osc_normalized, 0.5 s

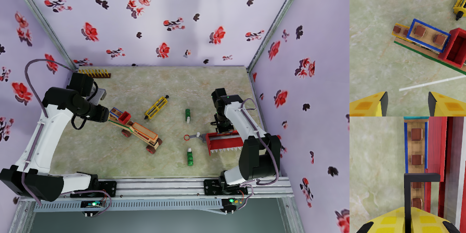R 257 -309 104, 3 -25 -97, -99 -11 0, 3. L 261 251 229, 29 -7 -95, -20 -98 1, 40. Camera -121 -44 912, 48 -3 -88, -2 -100 2

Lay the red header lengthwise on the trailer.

[0.160, 0.017, -0.029, 0.001, -0.006, 0.000, 1.00, 0.000, 0.000, 0.000, 0.000, 0.000, 0.000, 0.15]
